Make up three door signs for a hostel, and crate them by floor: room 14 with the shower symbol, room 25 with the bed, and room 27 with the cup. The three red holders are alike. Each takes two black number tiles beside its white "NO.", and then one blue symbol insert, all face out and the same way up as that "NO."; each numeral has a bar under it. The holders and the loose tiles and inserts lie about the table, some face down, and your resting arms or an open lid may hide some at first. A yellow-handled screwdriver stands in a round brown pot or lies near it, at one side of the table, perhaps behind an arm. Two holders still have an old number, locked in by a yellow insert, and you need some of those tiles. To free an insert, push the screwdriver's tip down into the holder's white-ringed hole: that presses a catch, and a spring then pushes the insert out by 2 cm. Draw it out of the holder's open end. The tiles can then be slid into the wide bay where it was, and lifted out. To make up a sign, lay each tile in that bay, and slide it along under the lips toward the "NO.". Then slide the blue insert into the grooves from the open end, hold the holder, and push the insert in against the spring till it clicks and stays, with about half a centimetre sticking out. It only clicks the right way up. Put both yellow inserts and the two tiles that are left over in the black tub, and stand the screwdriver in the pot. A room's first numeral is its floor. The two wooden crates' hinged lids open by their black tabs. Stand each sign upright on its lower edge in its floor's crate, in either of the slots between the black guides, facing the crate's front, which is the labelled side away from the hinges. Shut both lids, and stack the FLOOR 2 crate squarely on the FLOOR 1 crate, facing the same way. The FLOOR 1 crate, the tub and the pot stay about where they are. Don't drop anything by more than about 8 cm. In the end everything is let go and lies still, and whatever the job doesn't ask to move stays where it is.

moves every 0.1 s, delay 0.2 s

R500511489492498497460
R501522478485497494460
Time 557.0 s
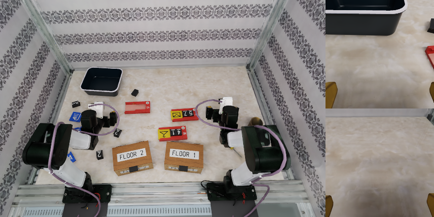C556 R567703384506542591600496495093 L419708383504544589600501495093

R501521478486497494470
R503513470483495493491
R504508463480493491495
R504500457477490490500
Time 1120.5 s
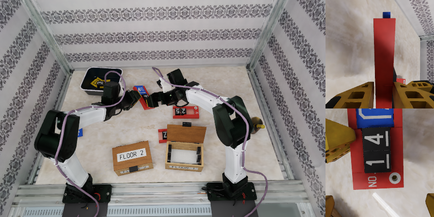C556 R485694384430569519567555549091 L467694394560551562558419510016

R484509507
R486502508504500502500
R490498509504501502500
R491498508504501501500
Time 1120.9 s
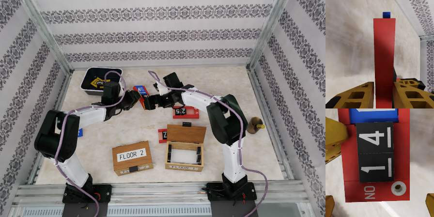C556 R481700384429568517566556550091 L467694394560551562558419510016

R491499508503500501500
R490501507
R490501508
R490497508503500500500
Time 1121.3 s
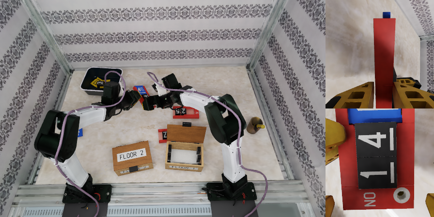C556 R479702384429568516566557550091 L467694394560551562558419510016

R491493509504501501500
R492489510505501501500
R494489510505501501500
R495489510505501501500
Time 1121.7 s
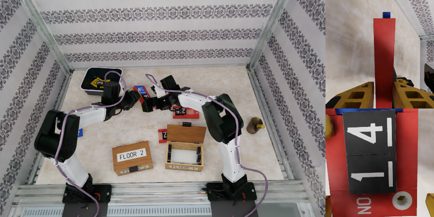C556 R478704384429569515566557549091 L467694394560551562558419510016

R495489510505501501500
R495489510505501501500
R495490509504500501500
R496493506503500501500
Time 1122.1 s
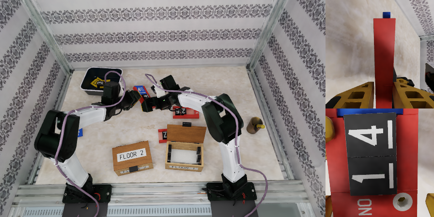C556 R478703385429569517566556550091 L467694394560551562558419510016

R498498502
hold
R501503499
R501503499
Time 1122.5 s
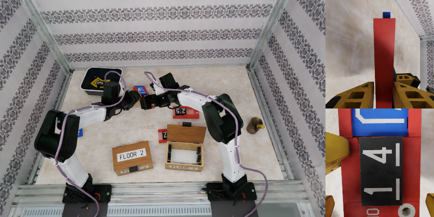C556 R476701387428567519566555552091 L467694394560551562558419510016

R501502499
R501502499
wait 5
R501501499499500500469
R501501499499500500469
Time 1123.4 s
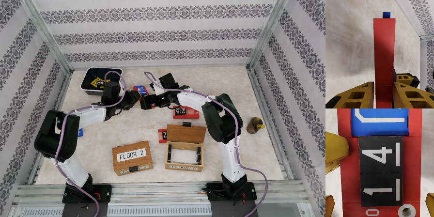C556 R476701387429567519566555552091 L467694394560551562558419510016

R501501499499500500484
R500500498499500501490
R500500498499500500490
R500500498499500500490
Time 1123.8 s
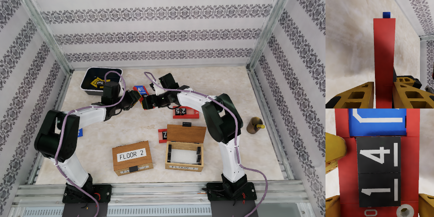C556 R476701387429568519566555551070 L467694394560551562558419510016

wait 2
L500500500500500500522
L500500500500500500522
L500500500499500500515
R499498500
R499497501 L500502499
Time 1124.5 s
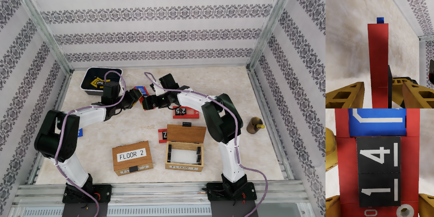C556 R477702386429568519567555550070 L467693395560550562558419509036

R499497501 L500502499
R499497501 L493501492497500501500
R499497501 L487500486496501501500
R499497501 L480494478496501501500
R499497501 L475493474496500502500
R499497501 L475496474496500503500
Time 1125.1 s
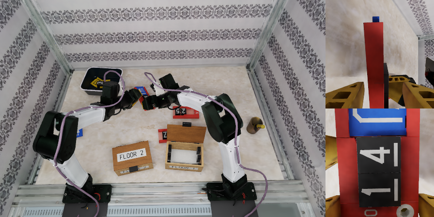C556 R477702386429568518567555550070 L466692393561550562558419509036

R499497501 L483502479496500503500
R499497501 L486505484497500503508
R499497501 L487506487497499503508
R499497501 L487505489498498503500
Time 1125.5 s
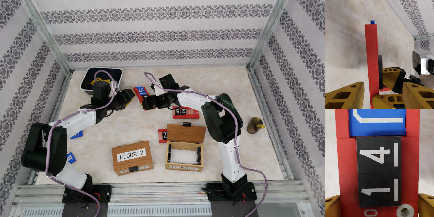C556 R477702386429568518567555550070 L460685388560549563557418509038

R499497501 L492506493498498502500
R499497501 L498511497498499502500
R499497501 L500516499497500502500
R499497501 L502517501497500502500
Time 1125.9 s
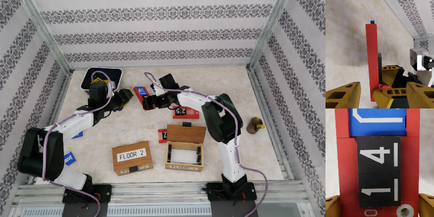C556 R477702386429568518567555550070 L458683386560548564557418508044

R499497501 L503519503497500502500
R499497501 L503519503497499502500
R499498501 L502517503497499502500
R499498501 L502513502
L501512502
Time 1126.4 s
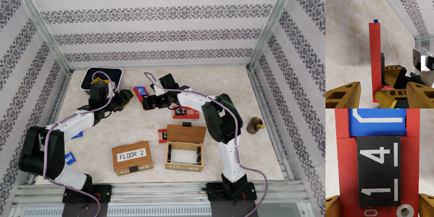C556 R477702386429568519567555550070 L458685386560549563558419509044

L501513502
L501512502
L500511502
L499508502
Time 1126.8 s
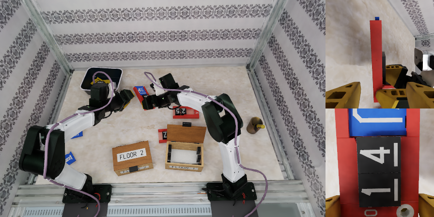C556 R477702387429568519566555551070 L459686386560550563558419509044

L499504501
L499502501
hold
L499502500
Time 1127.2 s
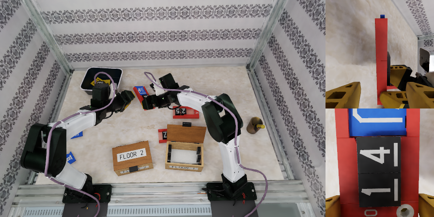C556 R477702387429568519566555551070 L459687387559551563558420510044

L499502499
L500502499
L500502499
hold
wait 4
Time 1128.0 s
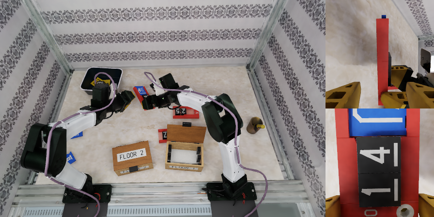C556 R477702387429568519566555551070 L459688387559551563559420511044

L505502505
L510505510500500499500
L513508514
L513503516501500498500
L512495517503500498500
L511488518505500498500
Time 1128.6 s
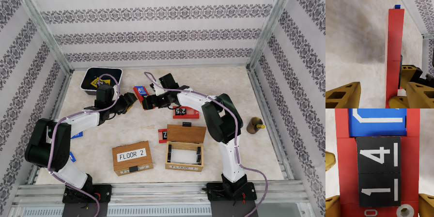C556 R477702387429568519566555551070 L461695387559555560559421515044

L510483517506500498500
L508485515505500498500
L508487514504500499500
L508489514504500499500
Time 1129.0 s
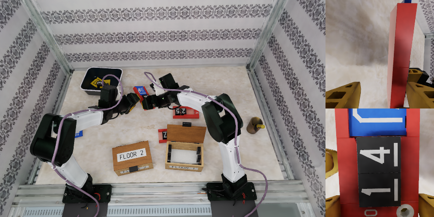C556 R477702387429568519566555551070 L464697390559554560559420514044

L509490514504501499500
L508490513503500499500
R498499498 L507490512503500499500
R496498496 L505489510503500499500
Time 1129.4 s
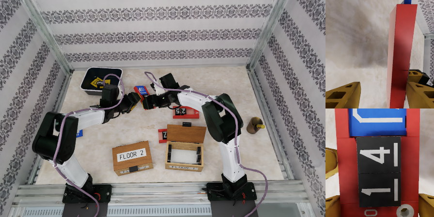C556 R478702388430569520568554550070 L465697391559554559559420514044

R496498496 L505489510503500499500
R496498496 L505489510503500499500
R496498496 L505489510503500499500
R496498496500497502490 L504489508503500499500
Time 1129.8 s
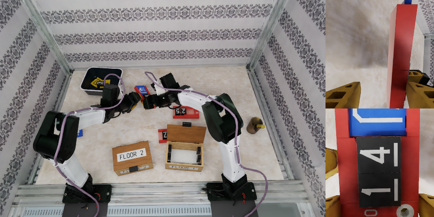C556 R478702388430569520568554550070 L465697392560554559559420514044

R495498495500497502490 L503491505
L500495502
R507501508502503499490 L498498500
R509502510502504498490 L498499500
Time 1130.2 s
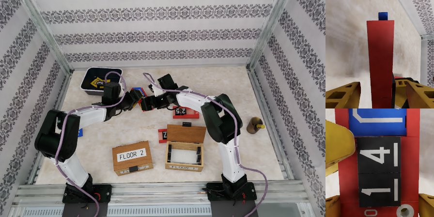C556 R474701384427567515563557552070 L467695394560552561558419512044

R507502508502504498490 L498499500
R507502508502503498490 L498499500
R506502507502503498490 L498499500
R506502506501503499490 L498499500
R503501504
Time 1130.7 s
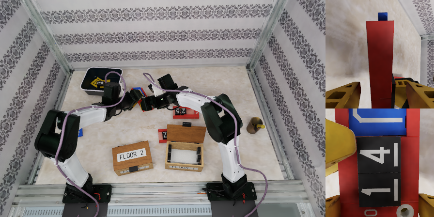C556 R475701385428567516564556552070 L467695394560552561558419512044

hold
hold
R500501498
R500501498
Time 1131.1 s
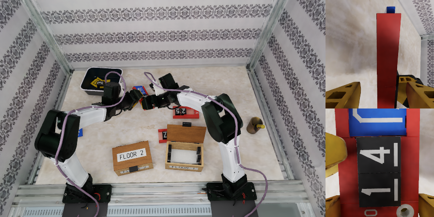C556 R476701387428567519565555552070 L467695394560552561558419512044

R500501498
R500501498
R500501498
R500501498
R500501498
R500501498
R500501498 L497498500
L495497501500499501500
L493495502
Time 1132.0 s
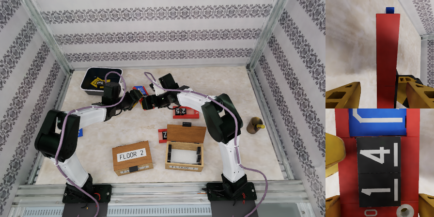C556 R476702386428567518566556551070 L467695394560552561558419512044

L493496502
L494496501
L496496501
L497496500
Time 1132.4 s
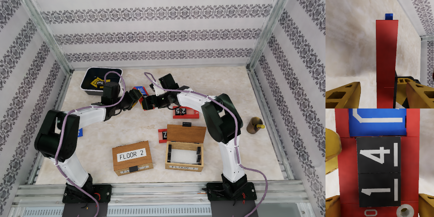C556 R476702386429568518566556551070 L466695394560552561558419512044

L497497500
L497497500
L497497501
L498497501
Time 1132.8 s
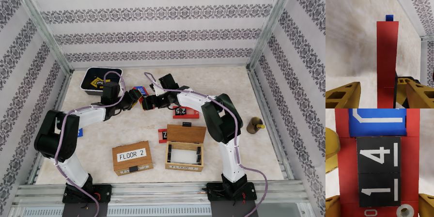C556 R476702386429568518566556551070 L466695394559552561558419513044

L499498501
hold
hold
hold
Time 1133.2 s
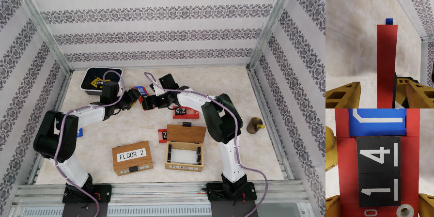C556 R476702386429568518566556551070 L465694394559553561558420513044

L500499500501500500464
L500499500501500500464
L500499501501500500481
L500500500500500500493
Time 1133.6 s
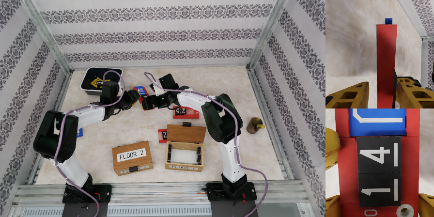C556 R476702386429568518566556551070 L465694394559553561559420512021

L500500500500500500493
L500500500500500500493
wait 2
R500499500500500500522
R500499500500500500522
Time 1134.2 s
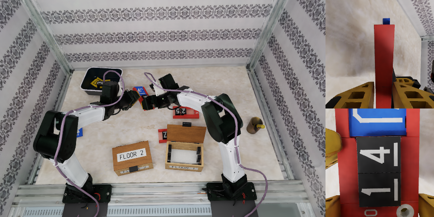C556 R476702386429568518566556551070 L465694394559553561559420512016

R500500500500500499515
R501501498 L501497502
R502502498 L501497502
R502502499 L501497502
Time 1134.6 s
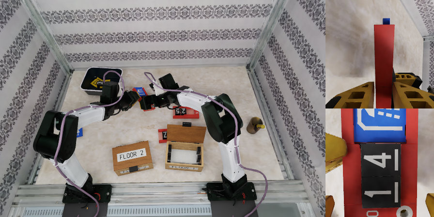C556 R476701387428567519565556552090 L465695394558554560559421514016

R510498495498499498500 L501497502
R518495492497499497500 L501497502
R525487488496499498500 L501497502
R530482487496499498500 L501497502
R528485486496499498500 L501497502
R521493485495498498500 L501497502
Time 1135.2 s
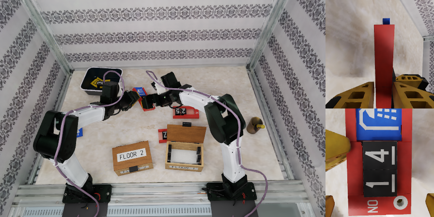C556 R481696386428567520566555551090 L465695394558554561559421514016

R517500486494499498500 L501498501
R515504487493500498500
R514505489494500498500
R508506491495500498500
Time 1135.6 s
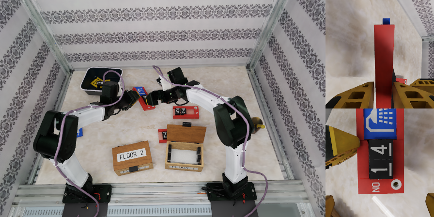C556 R485691386428567520566555551090 L465694394559553561559420512016

R502509491496499498500
R497512491496498498500
R496514492496499499500
R495515493496499499500
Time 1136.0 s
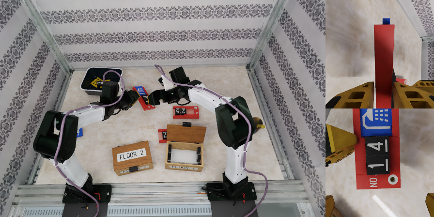C556 R487691385429567520566556550090 L465694394559553561559420512016

R494516493496499498500
R494515493496499499500
R495515494496499499500
R497515495496499499500
R497515496496499499500
R497515496496500498500
R497515496496500499500
R498515496496500499500
R499514498497500499500
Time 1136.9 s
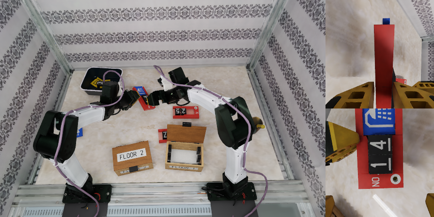C556 R486691385428567519566556551090 L465694394559553561559420512016

R500510499
R500503500
hold
R499497501
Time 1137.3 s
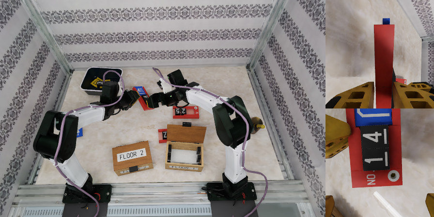C556 R486695383429569517567556549090 L465694394559553561559420512016

R500498501
R500498500
hold
hold
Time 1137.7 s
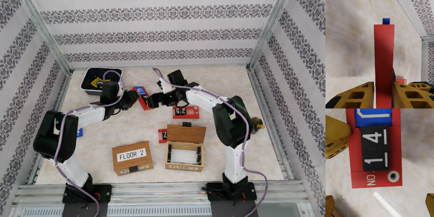C556 R485695384429568517566556549090 L465694394559553561559420512016

hold
R493501503501499501500
R486504507503499502500
R481509508503499502500
R480511507
R483508508502499501500
R487503510
R491498511503500501500
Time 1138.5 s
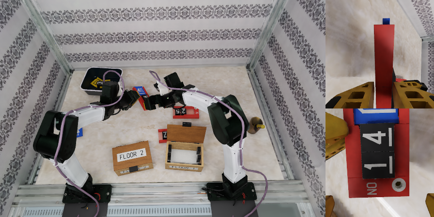C556 R481699383428568516565557550090 L465694394559553561559420512016

R491496511503501501500
R490496509503501501500
R489498509
R489501508
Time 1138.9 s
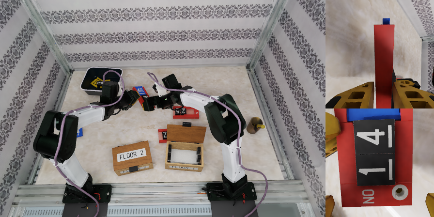C556 R479702384428568515564557550090 L465694394559553561559420512016

R491500509
R493497510
R495495510503501500500
R496494511503501500500
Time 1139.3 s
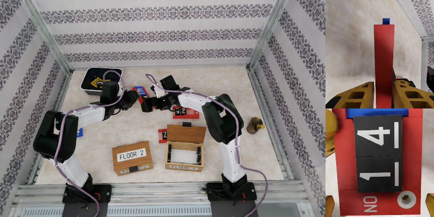C556 R477704383428567514564558550090 L465694394559553561559420512016

R497494510503501500500
R497495509
R499497507
R500499505
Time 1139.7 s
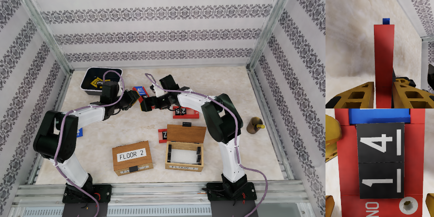C556 R476702385427567515563558551090 L465694394559553561559420512016

R501501503
R502502502
R501501501
hold
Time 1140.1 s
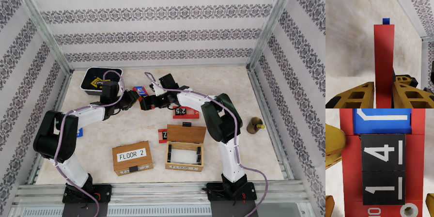C556 R476702386427567516564557551091 L465694394559553561559420512016

hold
hold
hold
hold
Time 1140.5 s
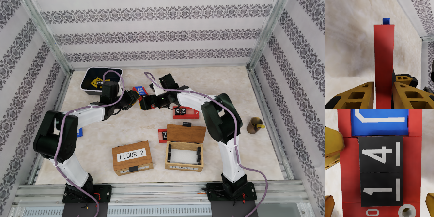C556 R476702386427567517564557551091 L465694394559553561559420512016

R501501499499500499469
R501501499500500499469
R501501499499500499484
R500500498499499500490
R500500498499499500490
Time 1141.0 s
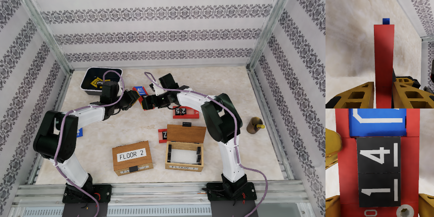C556 R476702386428567517565556551070 L465694394559553561559420512016

R500500498499499500490
R500501498
hold
L500501500500500500522
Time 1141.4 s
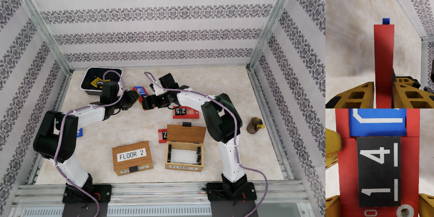C556 R476702386428567517565556551070 L465694394559553561559420513016

L500501500500500500522
L500501500500500500515
R497494502503500502490 L500502499
R496490503504500503490 L499503499
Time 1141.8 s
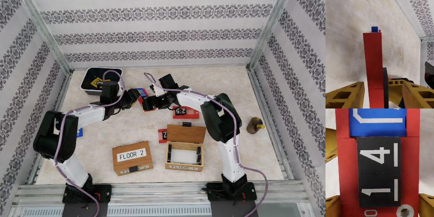C556 R477705385430570514566557549070 L465693395559552562558420512036

R496490504504500503490 L499503499
R496490503504500503490 L495502491497501501500
R497490503504500503490 L491500484496502502500
R497491503503500503490 L483494477496501502500
R498493501 L478492473496501502500
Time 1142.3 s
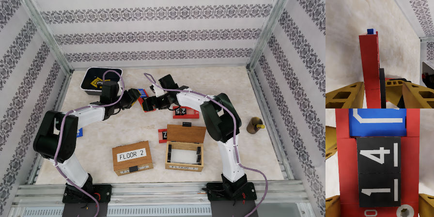C556 R477704385429569515566557550070 L465693394559552562558420512036

R500494500 L477497471496501502500
R500495498 L483506474494501503500
R501496498 L487511477494500503508
R501496498 L489512480495499503508
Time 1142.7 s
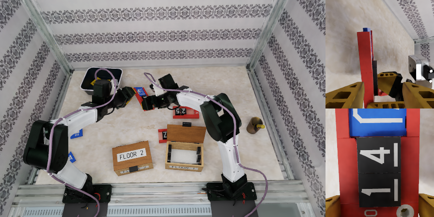C556 R476703387428568517565556551070 L459684391559549565557419510036

R500496498 L489512483496499503500
R500495499 L492514488496499503500
R500495499 L496518493496500503500
R500496499 L500521495495500503500
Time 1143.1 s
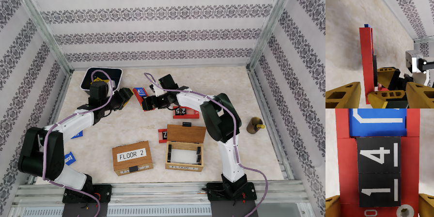C556 R476704386428568516565557550070 L458682387558548565557418509044

R500497499 L501523496495500503500
L503524497495501503500
L502524498495500503500
R501502499 L501523498495500503500
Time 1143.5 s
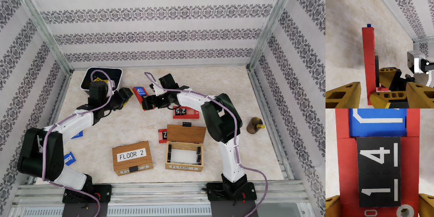C556 R476702386428567517565557551070 L458682387558548565557419510044

R501502499 L501520498496500503500
R501502500 L501518498496500503500
L501518498496500503500
L501518498496500503500
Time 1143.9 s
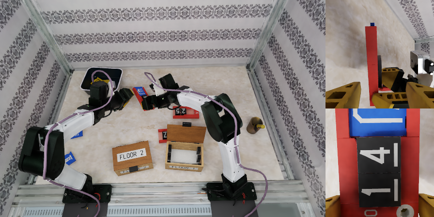C556 R476702386428567517565557551070 L458684387558549565557419510044

L500516498497500502500
L499511498
L498507498
L499505498
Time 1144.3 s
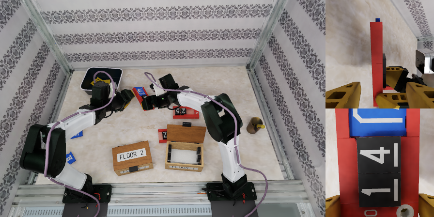C556 R476702386428567517565557551070 L459687387558552563558420512044

L499503499
L499502499
hold
hold
